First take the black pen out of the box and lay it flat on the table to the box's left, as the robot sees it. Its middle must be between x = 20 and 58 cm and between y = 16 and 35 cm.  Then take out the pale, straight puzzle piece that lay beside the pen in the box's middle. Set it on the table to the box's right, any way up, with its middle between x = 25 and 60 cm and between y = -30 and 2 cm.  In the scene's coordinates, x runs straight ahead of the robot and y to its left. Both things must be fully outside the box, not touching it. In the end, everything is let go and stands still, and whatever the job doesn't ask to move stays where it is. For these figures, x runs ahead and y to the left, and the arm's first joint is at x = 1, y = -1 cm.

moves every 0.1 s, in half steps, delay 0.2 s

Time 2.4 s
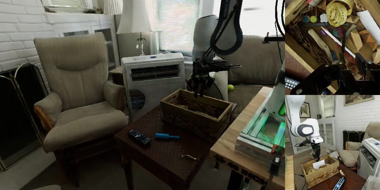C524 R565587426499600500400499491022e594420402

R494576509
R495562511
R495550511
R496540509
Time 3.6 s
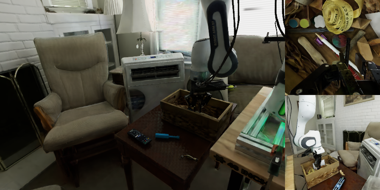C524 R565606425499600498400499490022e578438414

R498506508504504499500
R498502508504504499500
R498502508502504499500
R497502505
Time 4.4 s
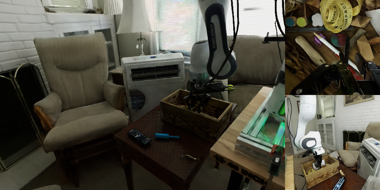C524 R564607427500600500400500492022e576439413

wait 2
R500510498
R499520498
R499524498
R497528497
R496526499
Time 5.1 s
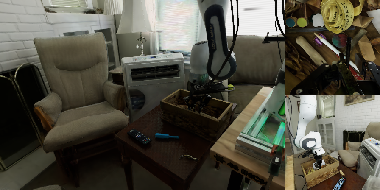C524 R565609426501600499400501492022e574441414

R496526499
R496520499
R496518499
R494516499
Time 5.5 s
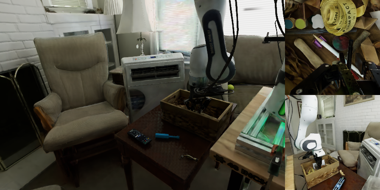C524 R565612426501600499400501492022e572444415

R494512501
R494510501
R496506499
R496504499
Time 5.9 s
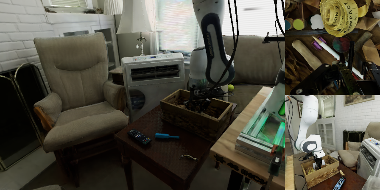C524 R565614426501600499400501492022e571446415

R496502499
R496500499
R496500499
hold
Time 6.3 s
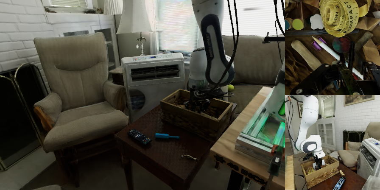C524 R564615426501600499400501492022e571447416

hold
hold
hold
hold
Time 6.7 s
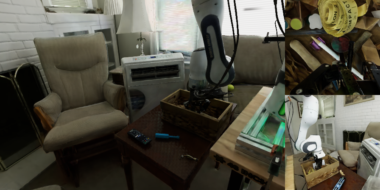C524 R564615426500600500400500492022e571447416

hold
R499498498500500500478
R499498498500500500478
R499498498500500500481
R499498498500500500490
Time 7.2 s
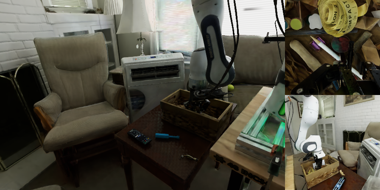C524 R564615426500600500400500492010e571447416

R499498498500500500492
R499498498500500500492
R500498498500500500492
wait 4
R502498492
R501496486
R502494482
R501492480
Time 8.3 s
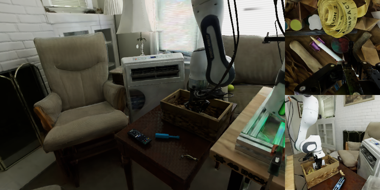C524 R564615426500600500400500492008e570447415

R501486478
R504478476
R505462479
R504448484
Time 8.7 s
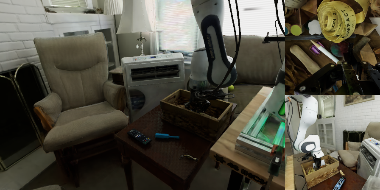C524 R564614423500600500400500492008e570446414

R498418489
R497392493
R496368491
R494350488
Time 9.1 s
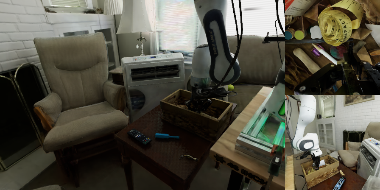C524 R564608421499600500400499492008e574439409

R495340485
R499336485
R510374492
R518416502
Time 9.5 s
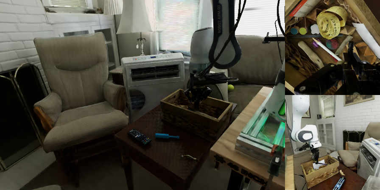C524 R560589419499600499400499492008e587424400

R525454506
R521480505
R515492506
R513494507
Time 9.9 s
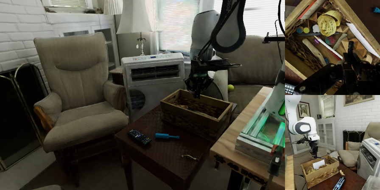C524 R561580418498600500400498494008e599414393

R508492510
R504492509
R501494506
R497496503
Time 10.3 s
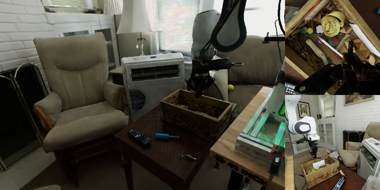C524 R562579418500600500400500492008e600414392

hold
hold
hold
hold
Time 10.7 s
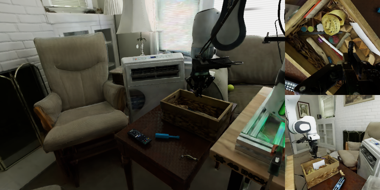C524 R562578419500600500400500492008e601414391

R469502499502500500492
R439504496
R413504494504500501492
R399508491506502499492
R396514490506504499492
R399520493505504497492
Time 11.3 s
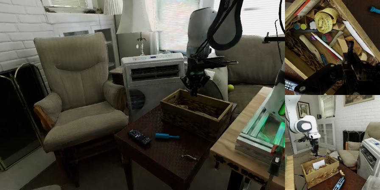C524 R553577418499600502401499490008e598414390

R400524497505504497492
R401526501507504497492
R403526502507504497492
R403528502507504497492
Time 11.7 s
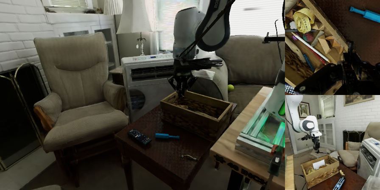C524 R538576416498600504401498490008e592416389

R401528501507502496492
R403528504507502496492
R403538504509502496492
R403546504511504498492
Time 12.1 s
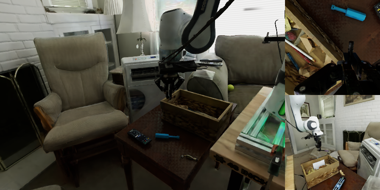C524 R523576415498600506401499490008e585419388

R406554505511504496492
R421576506509502496492
R430594508507502496492
R442606511507502497492
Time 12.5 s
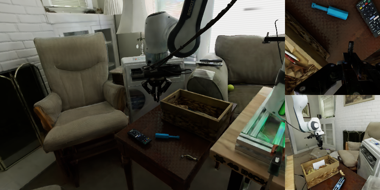C524 R510579414498600509400498490008e577424388

R460618513507502497492
R472626514506502499492
R479628511506502501492
R485630511506502501492
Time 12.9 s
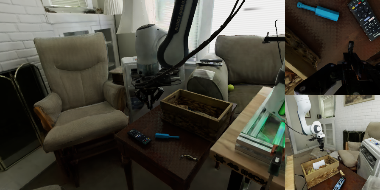C524 R504590414500600509400501491008e567433389

R488622509508500502492
R489610510508500502492
R490596508507500504492
R490576508505500503492
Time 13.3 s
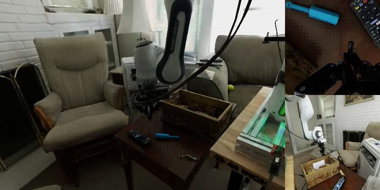C524 R503605414501600510400502491008e559443390

R492564508505500503492
R494558509505500503492
R496554507505500503492
R499552506505500503492
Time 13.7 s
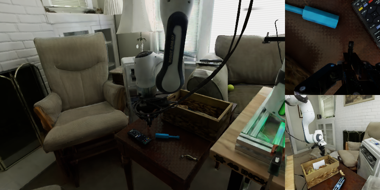C524 R502611414501600510400502491008e555450390

R499550506505502503492
R501544506505502503492
R501542506505500503492
R501544504505500503492
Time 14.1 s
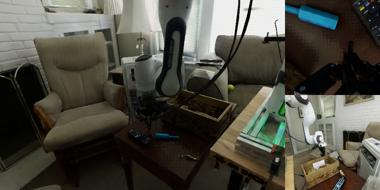C524 R502615414501600510400502491008e553452391

R501542504505500503492
R501540504505500503492
R501534504505500503492
R501530504505500503492
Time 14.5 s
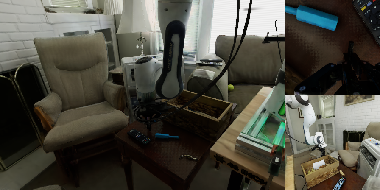C524 R502617414501600510400501491008e552454391

R501528504505500503492
R503528505505500503492
R503526503
R502520500
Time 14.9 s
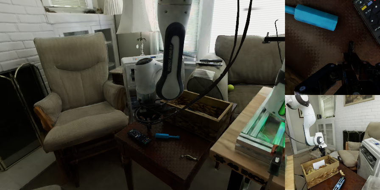C524 R502618415500599511400501491008e552456390

R500510502
hold
hold
hold
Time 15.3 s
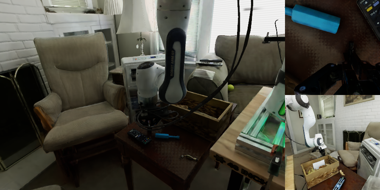C524 R502621415499599512400500491008e550458389

hold
hold
R502498499500502500522
R502498499500502500522
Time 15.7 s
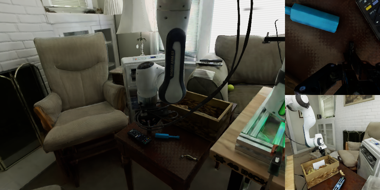C524 R502621415499599512400500491009e550458389

R502498499500500500521
R502498499500500500512
hold
hold
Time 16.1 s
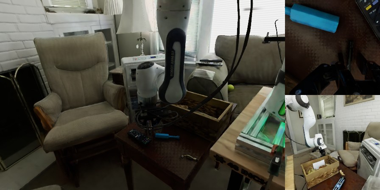C524 R502621415499599512400500491030e550458389

hold
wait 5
R502466499500500500540
R502432500500502500540
R502388500498516500540
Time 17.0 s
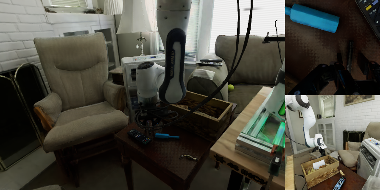C524 R502621415499599512400500491032e551456389

R504352499496528499537
R517332498494540499529
R529324492492548498521
R554342490488552497512
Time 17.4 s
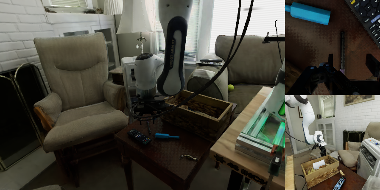C524 R499606417497599513400497501065e556447388

R573362488488556497500
R594398493488556497500
R607426498488554499500
R590454501490540498500
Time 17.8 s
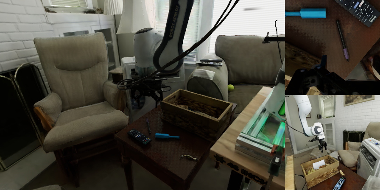C524 R507585418499599511405496530078e569430386

R591470505490538498500
R591478507492538500500
R586482508491538502500
R590482511493538504500
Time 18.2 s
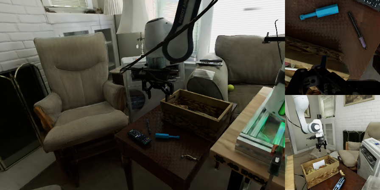C524 R518582419502600508411498546078e576424386

R591482513493540504500
R588482512495538505500
R588482512495540505500
R589482513495540505500
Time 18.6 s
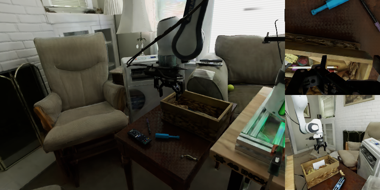C524 R532582422503600505421499562078e581422388

R583482513495538505500
R581496515494542507500
R579510514494544507500
R557512509495534505500
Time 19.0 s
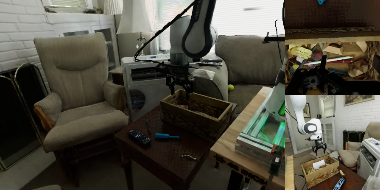C524 R545583424503600503435500576078e585420390

R538536505495524505500
R520560503497516503500
R514584503497512503500
R509572504498506501500
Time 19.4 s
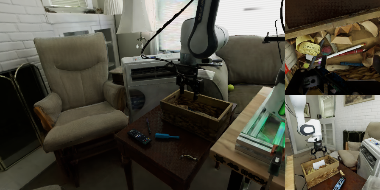C524 R554586425501600501448499586078e586421394

R501576506
R491570510
R485566511
R485550511498500501500
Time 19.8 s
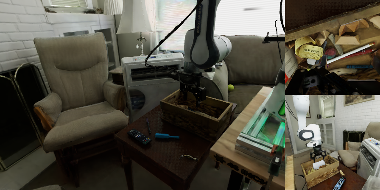C524 R557596425501600501451500587078e580428401

R486546509
R486540509
R486538509
R488536509
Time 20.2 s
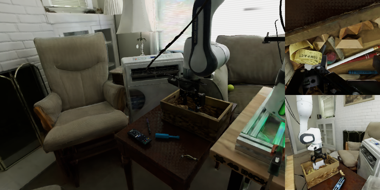C524 R557602425502600501452500588078e575434406

R488530509
R488528507
R488528507
R488528507
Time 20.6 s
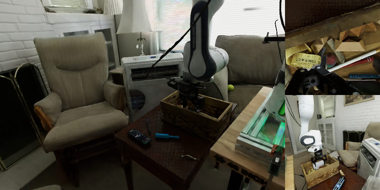C524 R557606425502600501452500588078e573437408

R488524507
R488520507
R488514507
R488510507
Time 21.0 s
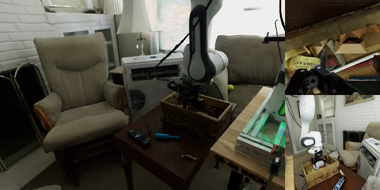C524 R556608425502600501452500588078e572440409

R488508507
R488506506
R492506506
R495506503
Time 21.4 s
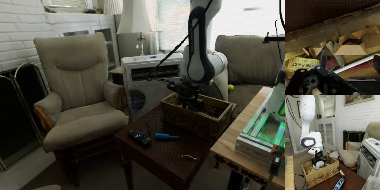C524 R555609425501600501452500588078e572441410

R498504501
hold
hold
hold
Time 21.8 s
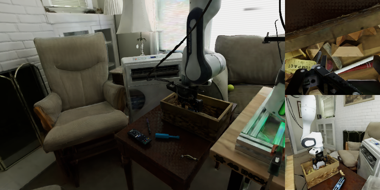C524 R555610426500600500451500587078e572441411

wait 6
R500510498
R500520498
R500524498
R498528500
R496530501
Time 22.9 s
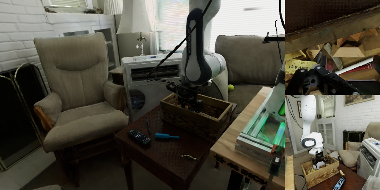C524 R555611426501600500451501587078e571442412

R493530503
R493524504
R493522504
R495522505
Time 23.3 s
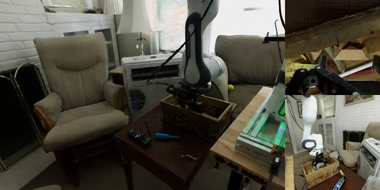C524 R555614425502600499451502587078e570445413

R495518505
R495516503
R495512503
R495508503
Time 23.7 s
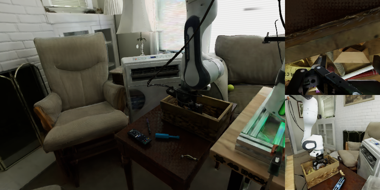C524 R555616425502600499451502587078e569447414

R495506503
R495506503
R497504503
R498504501
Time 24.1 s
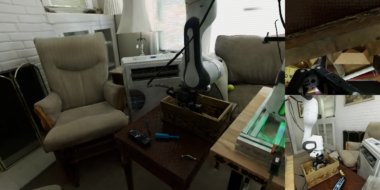C524 R555617425501600500451501587078e569448414

hold
hold
hold
hold
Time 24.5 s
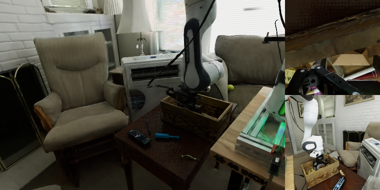C524 R554617426501600500451500587078e568449414

hold
R502498500500500500460
R502498500500500500460
R502498500500500500460
R500498500500500500460
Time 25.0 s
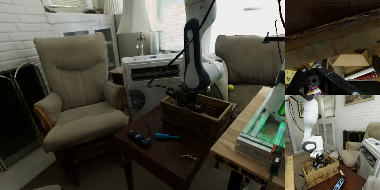C524 R554617426501600500451500587066e568449414

R500500500500500500460
R500500500500500500460
R500500500500500500460
hold
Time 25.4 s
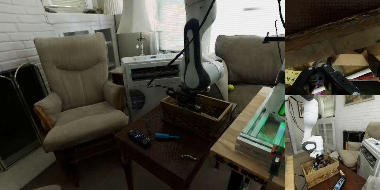C524 R554617426501600500451500587061e569448414

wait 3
R504478501
R505456503
R509414506
R515374508
R523342505
R528324504
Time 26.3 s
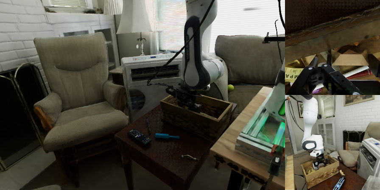C524 R554612428499600502451498587061e572443412

R530360497
R529360490
R528358486
R523390483
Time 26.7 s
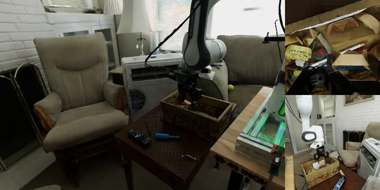C524 R556591432500600502452498588061e584425401

R513422478
R511456472
R514480477
R512490482
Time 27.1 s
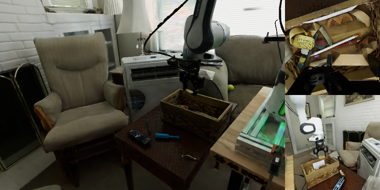C524 R556580431499600502451498587061e591417393

R509490486
R505488489
R500488490
R499490494
